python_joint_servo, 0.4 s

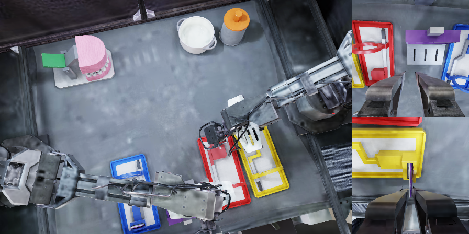R joints 7 5 28 2 85 3, -38 -243 83, 2 -49 -87, 100 5 -1, 3. L joints -21 39 -41 3 93 65, -178 -23 140, 7 0 -100, -6 100 0, 15. Camera -159 20 887, 24 -5 -97, -23 -97 -1
right.servo_j([0.115, 0.091, 0.489, 0.042, 1.488, 0.059])
right.gripper.move(0.003)
left.servo_j([-0.372, 0.672, -0.708, 0.048, 1.625, 1.128])
left.gripper.move(0.015)

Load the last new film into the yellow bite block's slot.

right.servo_j([0.115, 0.105, 0.501, 0.044, 1.466, 0.056])
right.gripper.move(0.000)
left.gripper.move(0.016)
